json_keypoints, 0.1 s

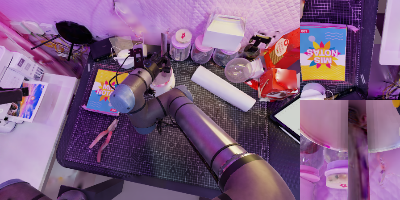R 664 60 213, 86 -26 -44, 29 96 -1, 23. L 371 420 426, 50 2 -87, -1 100 2, 88. Camera 262 -8 820, 31 13 -94, 17 -98 -8
{"right": {"points": [560.9, 92.1, 265.5, 657.6, 39.8, 212.8, 670.1, 80.9, 212.5]}, "left": {"points": [311.9, 417.8, 530.1, 370.9, 474.2, 426.9, 372.1, 366.6, 424.9]}}

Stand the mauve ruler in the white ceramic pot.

{"right": {"points": [561.8, 93.0, 265.3, 661.8, 51.7, 212.5, 667.7, 71.1, 212.4]}}
